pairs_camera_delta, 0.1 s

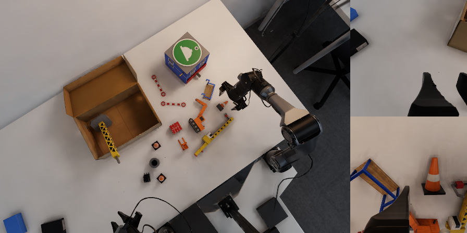R 244 -72 1048, -19 30 93, 62 77 -13, 80. L -211 378 830, -67 -31 68, 54 -83 15, 35. Camera 1088, 0 -16 -99

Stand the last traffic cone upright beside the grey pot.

R: position x=+0 y=+0 z=+0 rotation rx=+0.0 ry=+0.0 rz=-0.1 grip=+1 | L: position x=+0 y=+0 z=+0 grip=+1
